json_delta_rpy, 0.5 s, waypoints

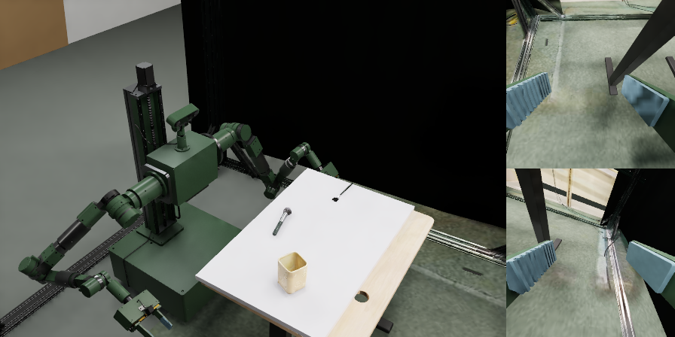R 498 -594 -147, 92 2 -38, 14 -94 30, 86. L 594 513 -194, 70 -1 -72, -2 -100 0, 86. Base. Head 0 23. Camera 1400 -1286 1285, -49 67 -56, 81 59 0

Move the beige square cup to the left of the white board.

{"right": {"position": {"x": -0.5, "y": -0.3, "z": 126.6}, "rotation": {"roll": -0.3, "pitch": 0.4, "yaw": 0.3}}, "left": {"position": {"x": 0.0, "y": 2.6, "z": 130.8}, "rotation": {"roll": 0.0, "pitch": -0.3, "yaw": 0.4}}}
